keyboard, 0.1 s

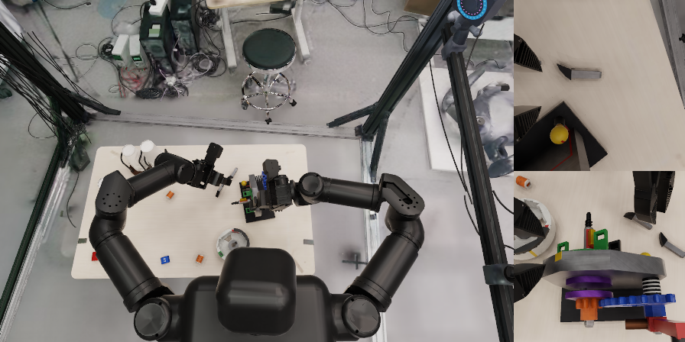R -6 1116 309, -36 93 3, 93 36 13, 28. L -143 1220 455, 34 91 22, 86 -21 -47, 35. Camera 1288, -1 93 38, 100 1 0

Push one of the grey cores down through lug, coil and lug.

L> d1 f5 w8 j2
